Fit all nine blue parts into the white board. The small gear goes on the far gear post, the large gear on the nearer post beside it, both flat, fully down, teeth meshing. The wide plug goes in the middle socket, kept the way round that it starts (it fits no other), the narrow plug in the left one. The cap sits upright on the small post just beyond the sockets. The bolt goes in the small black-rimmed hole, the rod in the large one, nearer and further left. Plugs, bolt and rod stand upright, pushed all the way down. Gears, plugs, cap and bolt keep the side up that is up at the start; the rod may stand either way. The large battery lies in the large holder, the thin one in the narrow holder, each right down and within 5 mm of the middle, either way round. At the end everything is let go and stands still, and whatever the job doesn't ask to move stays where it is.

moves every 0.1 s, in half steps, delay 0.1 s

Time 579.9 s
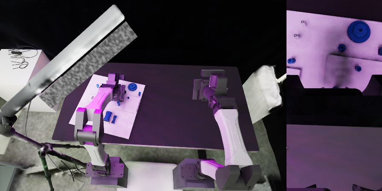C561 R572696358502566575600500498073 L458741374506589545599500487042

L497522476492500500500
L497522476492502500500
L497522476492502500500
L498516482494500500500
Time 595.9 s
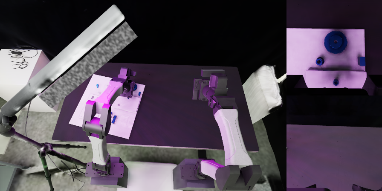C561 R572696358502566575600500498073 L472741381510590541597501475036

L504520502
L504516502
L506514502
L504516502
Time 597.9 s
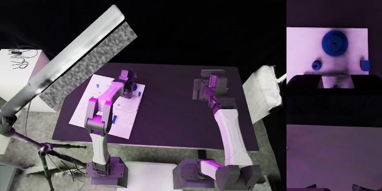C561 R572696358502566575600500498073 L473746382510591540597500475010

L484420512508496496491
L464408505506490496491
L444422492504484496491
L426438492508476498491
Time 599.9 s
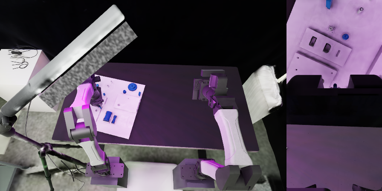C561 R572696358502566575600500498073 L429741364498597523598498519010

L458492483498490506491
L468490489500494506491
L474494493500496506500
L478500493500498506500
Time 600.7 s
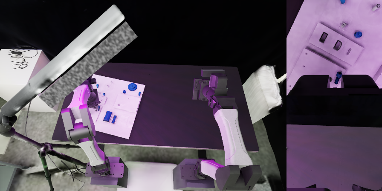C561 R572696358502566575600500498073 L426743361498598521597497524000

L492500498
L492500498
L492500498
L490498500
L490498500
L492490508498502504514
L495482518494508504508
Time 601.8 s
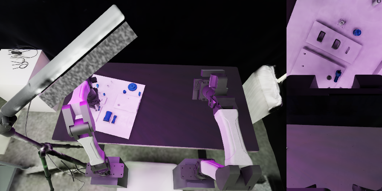C561 R572696358502566575600500498073 L426741362500599512598497520019

L495478526488520506510
L495480524488520506500
L495488524488520506500
L495492524488520506500
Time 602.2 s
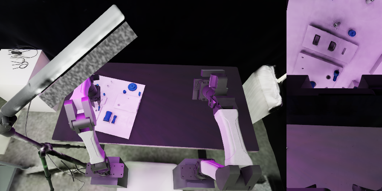C561 R572696358502566575600500498073 L426740364501600502599498512028

L495496522488520506500
L495498522488520506500
L495498522488520506500
L495498522488522504500
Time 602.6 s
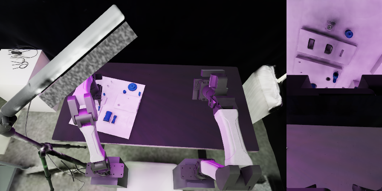C561 R572696358502566575600500498073 L427741365501600492600499504028

L494500516488520504500
L494502510490518504500
L494498508494514504500
L494494510498510504500
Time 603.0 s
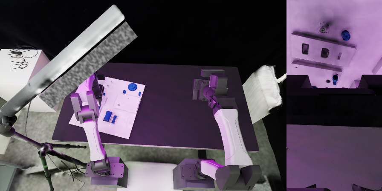C561 R572696358502566575600500498073 L427743365501598482600499497028

L494490512502508504500
L496488512504506506500
L496488510504506506500
L496488510504504504500
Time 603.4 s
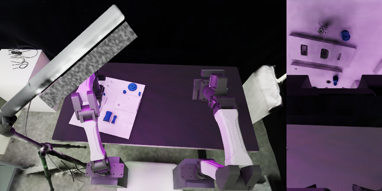C561 R572696358502566575600500498073 L426743366500598481600499496028

L498490510504504504500
L498492506
L498496502
hold
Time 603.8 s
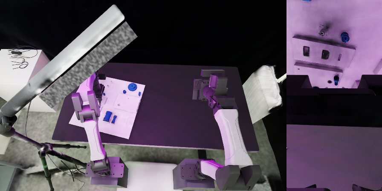C561 R572696358502566575600500498073 L426742367498598483600501494028

hold
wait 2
L502510500
L504520498
L504524496
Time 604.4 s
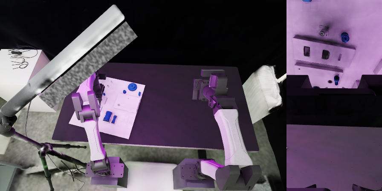C561 R572696358502566575600500498073 L426742367498599483600501493028

L506528490
L506526488
L506528488
L506524488494500498500
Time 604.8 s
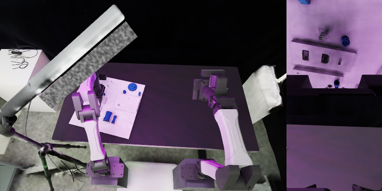C561 R572696358502566575600500498073 L426745368498599484600501493028

L506526488494500498500
L506528488
L506528488494500498500
L506526486492500498500
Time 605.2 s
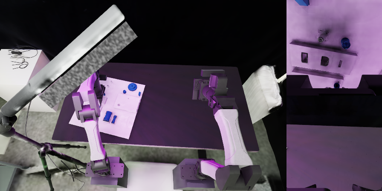C561 R572696358502566575600500498073 L426746368497599485600501493028

L506522486494500498500
L506522488494500498500
L504522486494500498500
L504520488494500498500
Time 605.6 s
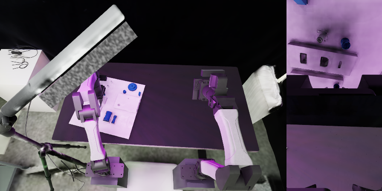C561 R572696358502566575600500498073 L426747368498599485600501493028

L504516490
L504510494
L502504496
L502502500
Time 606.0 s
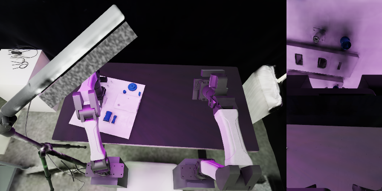C561 R572696358502566575600500498073 L427749366498598482600501493028

hold
hold
L500500500500500500471
L500500500500500500471
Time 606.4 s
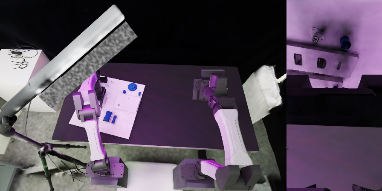C561 R572696358502566575600500498073 L427749366498598482600501493021

L500500500500500500486
L500500500500500500491
L500500500500500500491
L500500500500500500491
L498470506504500502491
L498438512508500502491
L500416518516500502491
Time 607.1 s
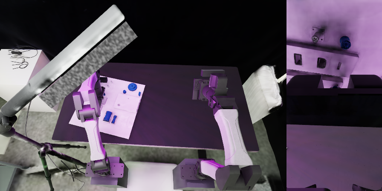C561 R572696358502566575600500498073 L427748365498598481600501493010

L505404526526498503491
L511422526536498503491
L517436528544498503491
L519450523548496503491
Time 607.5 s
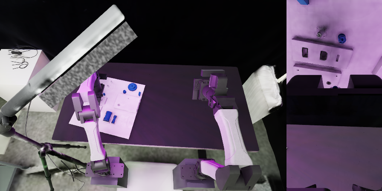C561 R572696358502566575600500498073 L427741368497599490600503492010

L522462513542494499491
L524466511542494499491
L524464513542494499491
L524460513544494499491
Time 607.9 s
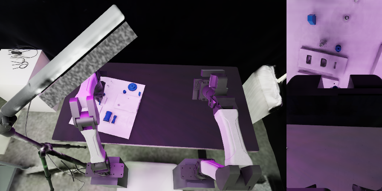C561 R572696358502566575600500498073 L430740373495599514600506493010

L524460515544494499491
L522462513544494497491
L522464513542494497491
L524466513542494497491
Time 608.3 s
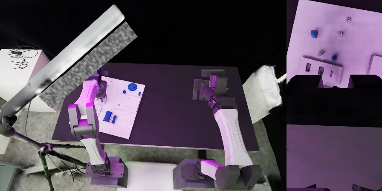C561 R572696358502566575600500498073 L433739377493592538600509496010

L524468513542496495491
L524470511542496493491
L522472509542496493491
L522476509542498491491
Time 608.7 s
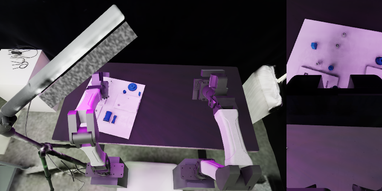C561 R572696358502566575600500498073 L436738382493580559600509499010

L524476509540500491491
L524478509540500489491
L524478511540500489491
L524488509538500489491
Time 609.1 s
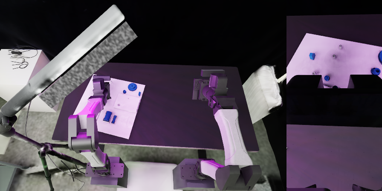C561 R572696358502566575600500498073 L439738385495564577600507500010

L524498507534500489491
L524500507534500491491
L524500507534500491491
L518520503526500491491
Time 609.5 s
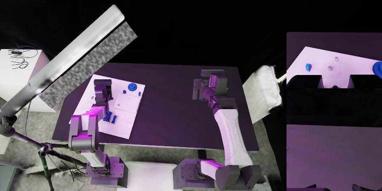C561 R572696358502566575600500498073 L442736389498542591600504501010

L512536496514498492491
L508538496508498494491
L506524496504498494491
L504514498
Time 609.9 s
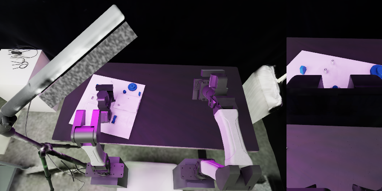C561 R572696358502566575600500498073 L444740390499532595600502500010

L500510498
L500512498
L500516496
L500516496
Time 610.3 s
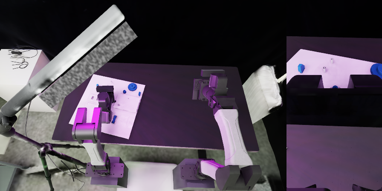C561 R572696358502566575600500498073 L445743390499531595600501500010

L500510496
hold
hold
L500496500
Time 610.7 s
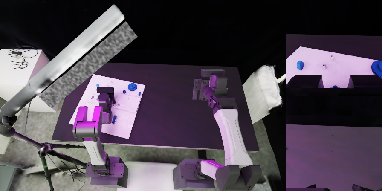C561 R572696358502566575600500498073 L445745390499532595600501500010

hold
hold
hold
hold
hold
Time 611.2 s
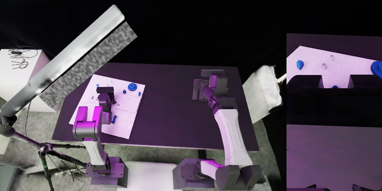C561 R572696358502566575600500498073 L445745390499532595600500501010

L500496500
L500496500
L500496500
L500496502
L500500500
L498504500
L500508500
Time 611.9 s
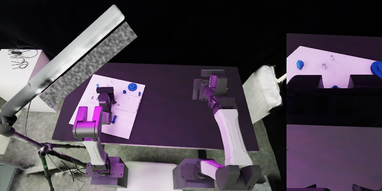C561 R572696358502566575600500498073 L445745390499531595600499501010

L500514498
L500518496
L498522496
L500520496
